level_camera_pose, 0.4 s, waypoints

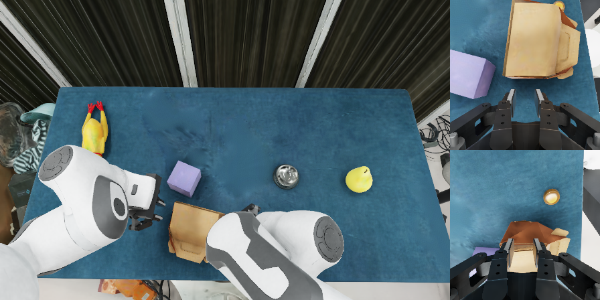R 16 774 103, -44 89 15, -32 0 -95, 27. L -177 775 157, 31 95 -5, -14 0 -99, 27. Camera 890, 0 92 38, 100 0 0
R504693276456589515468500405027 L456694289531595495486500401027

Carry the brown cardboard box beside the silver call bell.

R503699277457589514469500405027 L456698289530595495485500401027
